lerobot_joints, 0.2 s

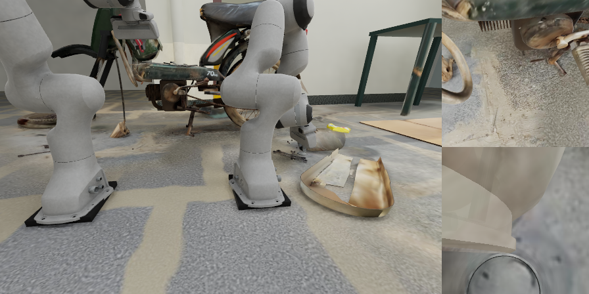R joints -26 26 -25 -151 -21 185 107, 272 -641 33, 0 -23 -97, -100 -1 1, 12. L joints -10 -27 -7 -125 -1 117 38, 454 160 522, 32 -5 -95, -16 -99 0, 16. Camera -646 -98 403, 93 -11 -35, -12 -99 0
{"right_j1.pos": -26.0, "right_j2.pos": 26.3, "right_j3.pos": -24.9, "right_j4.pos": -150.9, "right_j5.pos": -20.7, "right_j6.pos": 185.1, "right_j7.pos": 107.1, "right_grip.pos": 15, "left_j1.pos": -9.9, "left_j2.pos": -26.8, "left_j3.pos": -6.6, "left_j4.pos": -124.9, "left_j5.pos": -0.5, "left_j6.pos": 117.1, "left_j7.pos": 38.0, "left_grip.pos": 20}

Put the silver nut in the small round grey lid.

{"right_j1.pos": -26.0, "right_j2.pos": 30.2, "right_j3.pos": -24.7, "right_j4.pos": -148.4, "right_j5.pos": -19.8, "right_j6.pos": 186.9, "right_j7.pos": 108.3, "right_grip.pos": 12, "left_j1.pos": -9.9, "left_j2.pos": -26.8, "left_j3.pos": -6.6, "left_j4.pos": -124.9, "left_j5.pos": -0.5, "left_j6.pos": 117.1, "left_j7.pos": 38.0, "left_grip.pos": 23}
